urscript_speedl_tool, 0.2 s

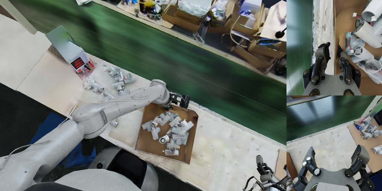R 561 710 -105, 60 59 54, 68 -1 -74, 121. L 175 867 209, 47 88 -5, -29 10 -95, 20. Camera 916, 0 95 30, 100 0 0

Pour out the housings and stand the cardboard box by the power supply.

speedl(in_tool([0.000, 0.000, 0.000, 0.00, 0.00, 0.00]), a=5) # right
rq_move(0) # right
speedl(in_tool([0.001, 0.002, 0.000, 0.02, 0.01, 0.01]), a=5) # left
rq_move(255) # left
